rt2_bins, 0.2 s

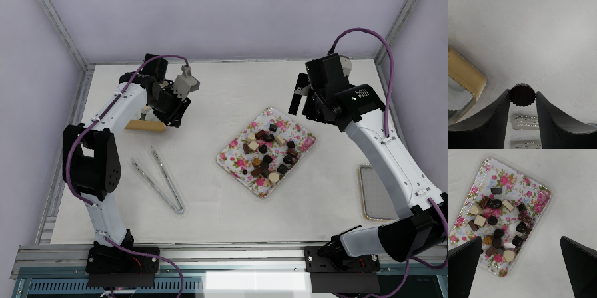R 327 -216 258, 68 -9 -72, -24 -96 -10, 87. L 405 171 108, 28 -38 -88, -76 -65 4, 28. Camera -171 0 948, 49 2 -87, 0 -100 -2

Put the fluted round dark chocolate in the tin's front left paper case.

0 128 128 128 128 128 128 0 145 165 131 130 129 169 191
